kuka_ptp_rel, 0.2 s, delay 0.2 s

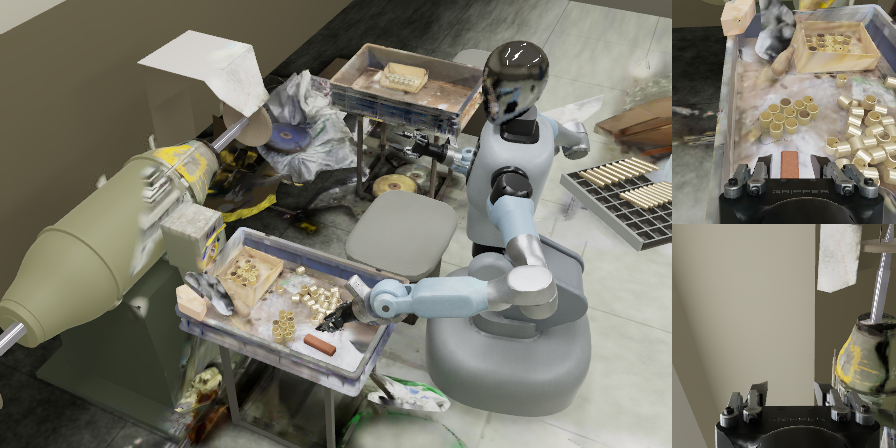R joints 70 -60 -137 127 114 0 -34, 370 -281 256, 92 20 33, 35 -3 -94, 52. L joints 135 -12 -94 -101 -69 29 22, 467 472 110, 64 -25 -72, -36 -93 1, 43. Camera 171 1819 1629, 14 -75 -64, -98 -19 0

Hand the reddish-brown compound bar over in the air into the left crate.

R: GRIP(52.0)
L: PTP_REL {A1 0.03, A2 -0.13, A3 -0.09, A4 -0.05, A5 0.11, A6 0.00, A7 0.13}
L: GRIP(44.2)
